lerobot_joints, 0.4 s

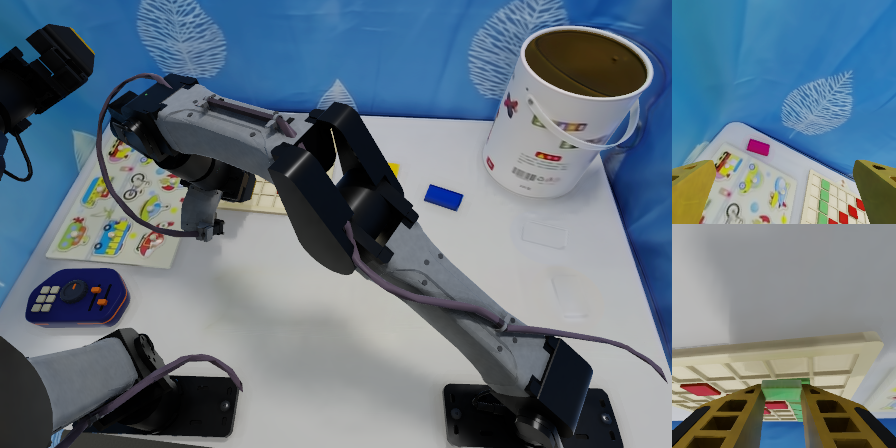R joints 58 152 141 -73 24 -109, 337 185 28, 39 -12 -91, 25 97 -2, 23. L joints 34 65 44 2 28 -17, 350 374 254, 95 9 -29, 20 -89 41, 94. Camera -79 -21 555, 55 5 -84, 4 -100 -4
{"right_j1.pos": 58.1, "right_j2.pos": 152.4, "right_j3.pos": 141.3, "right_j4.pos": -72.9, "right_j5.pos": 23.8, "right_j6.pos": -108.7, "right_grip.pos": 24, "left_j1.pos": 34.0, "left_j2.pos": 65.4, "left_j3.pos": 44.3, "left_j4.pos": 2.0, "left_j5.pos": 27.8, "left_j6.pos": -16.5, "left_grip.pos": 100}

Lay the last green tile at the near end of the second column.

{"right_j1.pos": 58.9, "right_j2.pos": 152.2, "right_j3.pos": 140.6, "right_j4.pos": -72.0, "right_j5.pos": 23.1, "right_j6.pos": -109.3, "right_grip.pos": 18, "left_j1.pos": 34.0, "left_j2.pos": 65.4, "left_j3.pos": 44.3, "left_j4.pos": 2.0, "left_j5.pos": 27.8, "left_j6.pos": -16.5, "left_grip.pos": 100}
